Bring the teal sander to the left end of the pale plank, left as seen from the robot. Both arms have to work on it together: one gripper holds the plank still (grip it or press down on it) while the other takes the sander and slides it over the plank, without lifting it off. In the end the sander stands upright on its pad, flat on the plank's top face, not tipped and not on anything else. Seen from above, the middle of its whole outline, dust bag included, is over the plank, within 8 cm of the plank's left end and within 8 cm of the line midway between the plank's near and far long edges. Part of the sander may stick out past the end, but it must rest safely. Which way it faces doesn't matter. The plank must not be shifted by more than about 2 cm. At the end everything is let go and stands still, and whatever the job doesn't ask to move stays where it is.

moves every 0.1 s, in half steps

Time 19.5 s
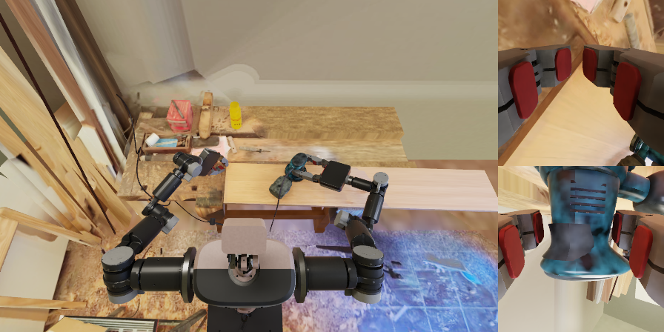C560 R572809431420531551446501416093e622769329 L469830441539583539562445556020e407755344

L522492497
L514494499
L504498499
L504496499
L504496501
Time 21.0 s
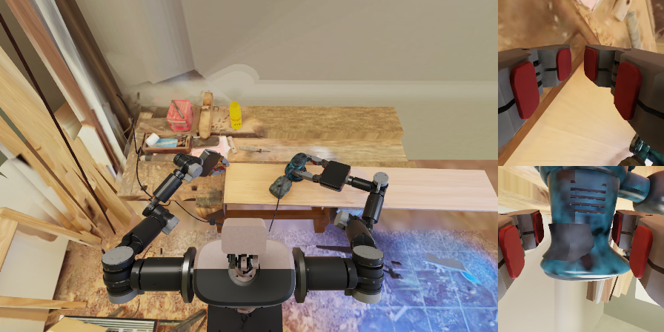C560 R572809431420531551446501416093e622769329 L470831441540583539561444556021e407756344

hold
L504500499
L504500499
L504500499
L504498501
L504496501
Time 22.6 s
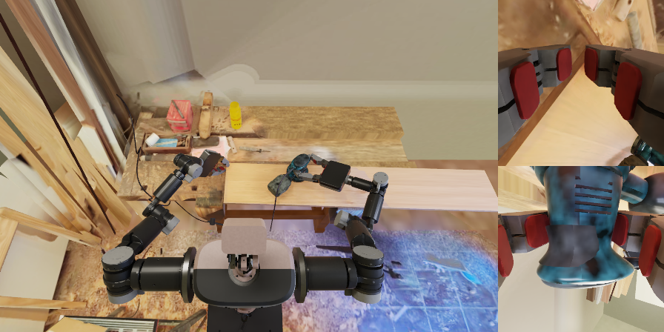C560 R572809431420531551446501416049e622769329 L470832441540583539561444556021e407756344

R500500500498500500460 L504498499
R500498500500500500462 L504496499
R500498502500500500462 L504496499
R500498500500500500462 L504498501
L504500501
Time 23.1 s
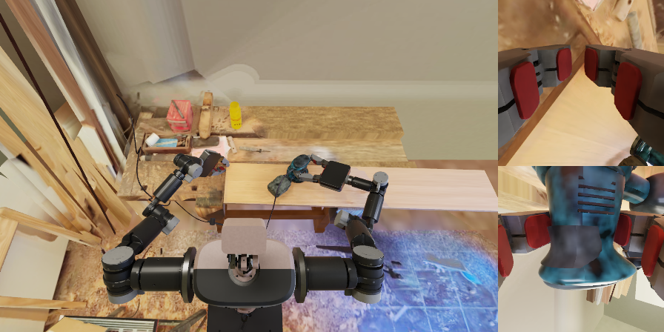C560 R572810431420532551447500415048e622769329 L470832441540583539561444556021e407756344

L504498499
L504496499
L504496501
L504498499
L504498499
L504498501
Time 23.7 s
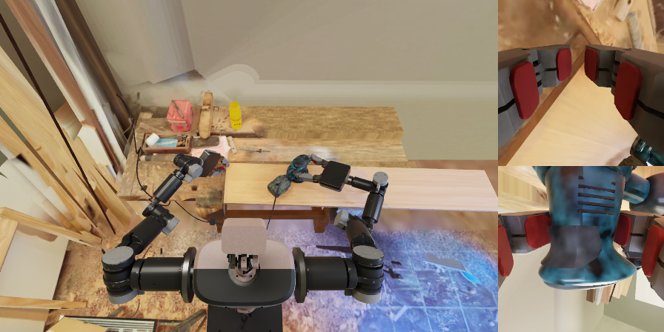C560 R572810431420532551447500415048e622769329 L470832441540583540561444556021e407756344

L504498501
L504498499
L504498499
L506496499
R500498500 L504496499
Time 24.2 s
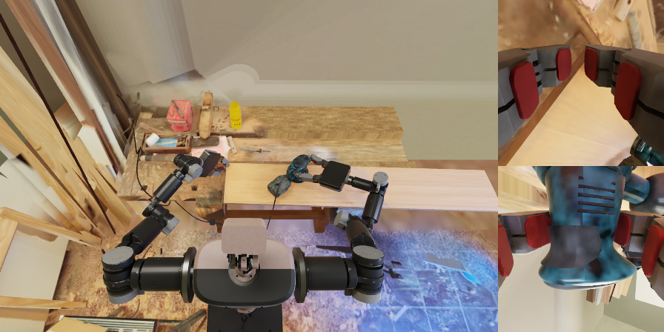C560 R572810431420532551447500415048e622769329 L470832441540583540561444555021e407756344

L504498501
R492498500 L504500501
R484498500 L504498499
R477500497 L500500500
R473500498500498502490
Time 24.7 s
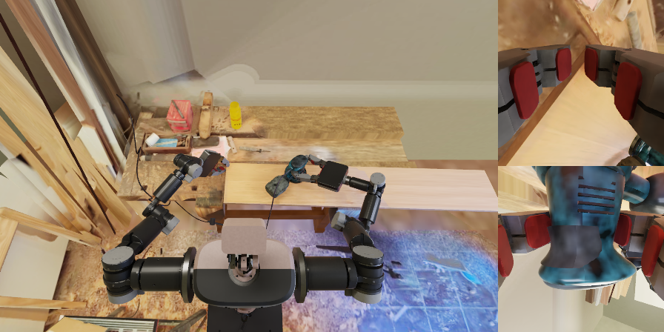C560 R568810430420532550447500415048e619771328 L470832441540582540561444555021e407756344

R472500496e486506501
R483500498 L504498499
R481500498500498500490 L504498499
R475498498 L504498501
R470498497
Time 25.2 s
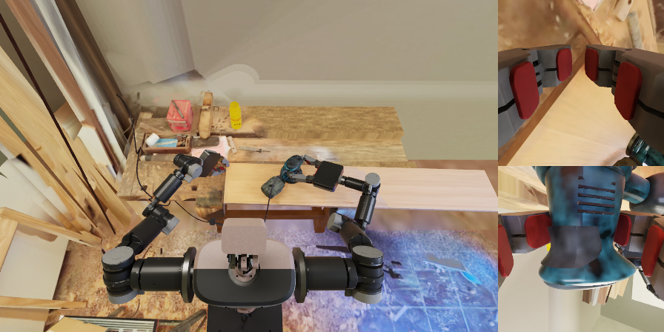C560 R563809430419531549448500414048e616773328 L470832441540583539561444556021e407756344

R470500497500498500490
R475500498
R477500497
R475500498498498500490
R472500496
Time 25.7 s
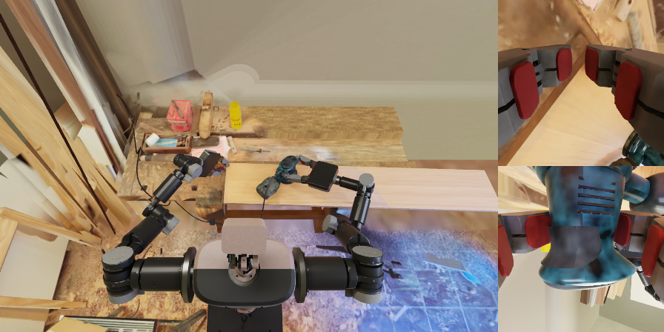C560 R555809429418532548450500414048e610775327 L470832441540583539561444556021e407756344

R472498496500498500490
R475498498
R475498498
R472500496500498500490
R470500497
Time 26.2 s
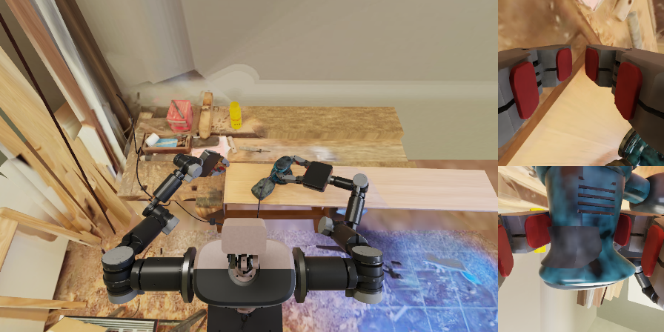C560 R548809428417532547451500413048e606777327 L470832441540583539561444556021e407756344

R471498499500498502490
R475498498
R477498497
R473498498500498500490
R470500497
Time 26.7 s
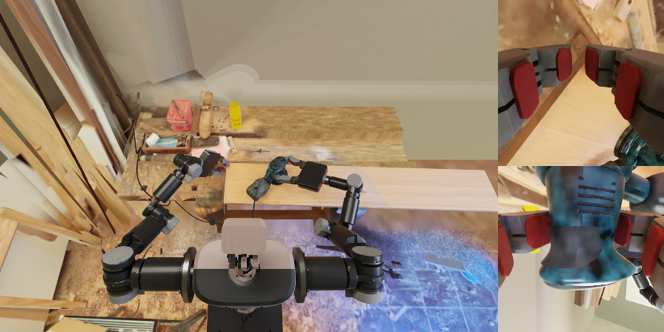C560 R541809427417531545452500412048e602778326 L470832441540583539561444556021e407756344

R472500496500498500490
R475500498
R475498498
R472498496500498500490
R472498496
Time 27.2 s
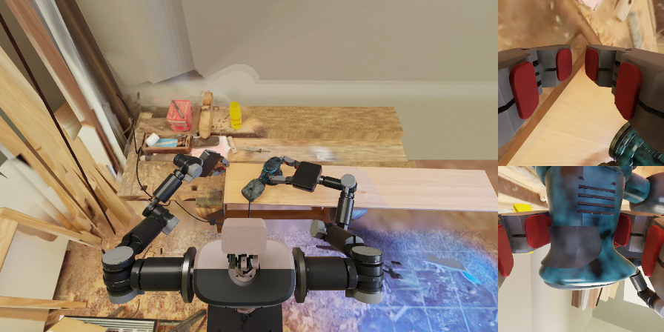C560 R534809427416531544454500411048e597778326 L470832441540583539561444556021e407756344

R472500496500498500490
R475500498
R475498498500498500490
R473498498
R472500496500498500490
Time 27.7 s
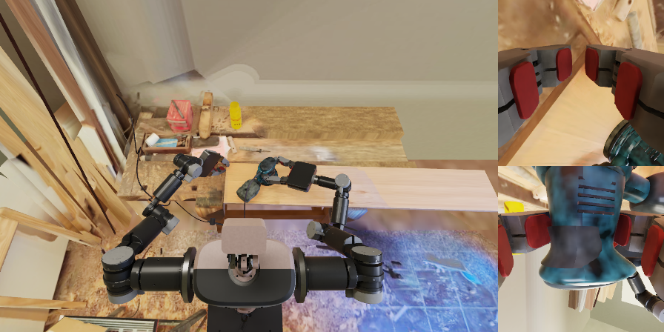C560 R527809426415531543455500411048e594779325 L470832441540583539561444556021e407756344

R470500497
R475498498500498502490
R476498495
R474500496500498500490
R470500497
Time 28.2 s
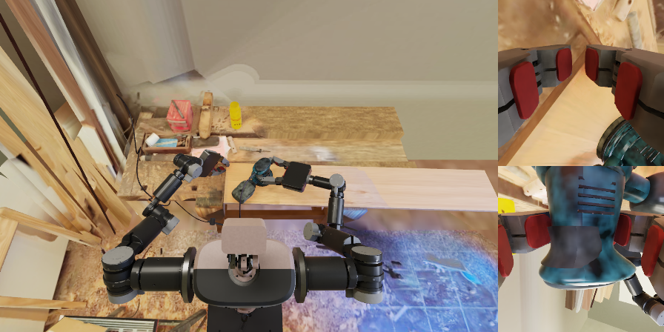C560 R520809425414531542456500410048e590779325 L470832441540583539561444556021e407756344

R471500499500498500490
R475498498e500500500
R476498495500498500490
R472500494
R472500496500498500490
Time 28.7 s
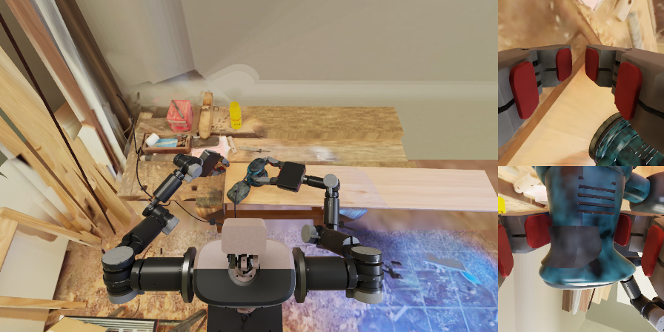C560 R513809424414531540458500409048e588779324 L470832441540583539561444556021e407756344

R472500496
R475498498
R475500498498498500490e504502501
R472498496e509502502
R474502496500498500490
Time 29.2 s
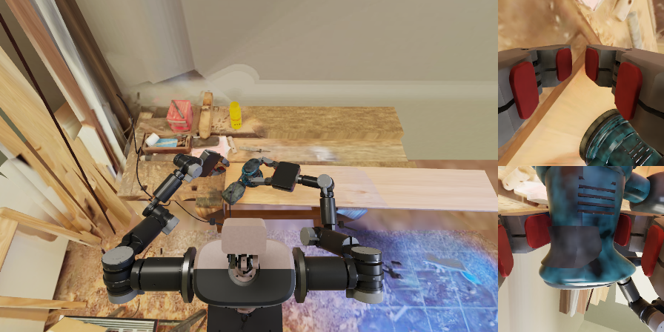C560 R506809424413531539459500409048e586779324 L470832441540583539561444556021e407756344

R472500496
R475498498500498500490
R474498496
R474496496500498500490
R474498496e509502504
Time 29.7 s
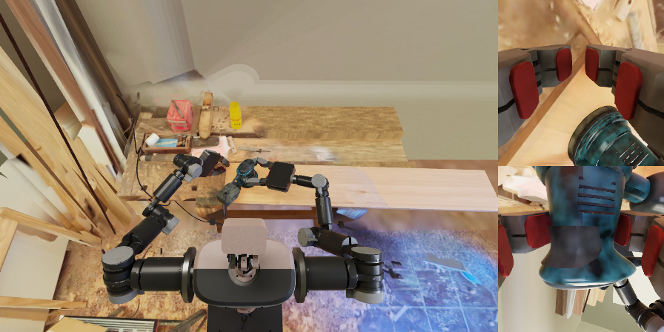C560 R499809423413531537461500408048e584778324 L470832441540583539561444556021e407756344

R477498499500498500490e515504503
R481502496
R484500500
R483498498
R485498497500498500490
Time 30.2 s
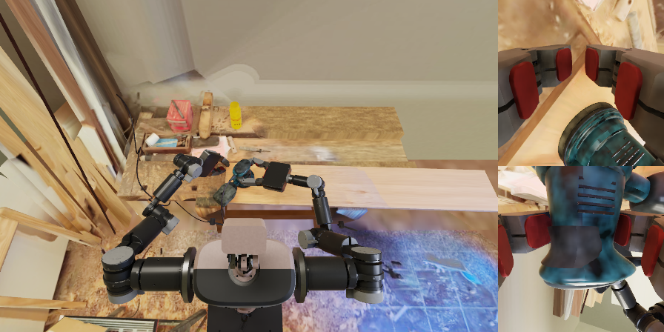C560 R494809422412532536462500408048e584779324 L470832441540583539561444556021e407756344

R487500499e516500506
R490500500e517502504
R491502498
R489498498
R492498500
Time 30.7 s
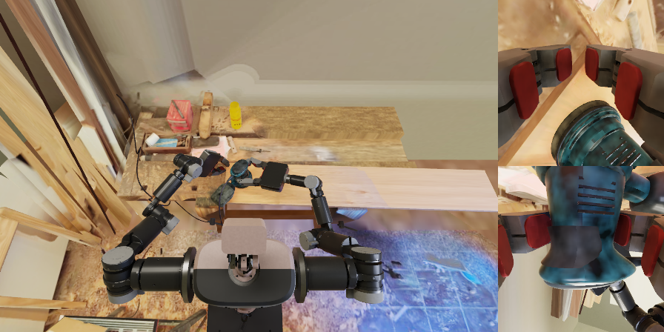C560 R491809422412532536462500407048e586779325 L470832441540583539561444556021e407756344

R492498500e514498505
R492500500e516500506
R493502498500498500490
R494500499
R496500501
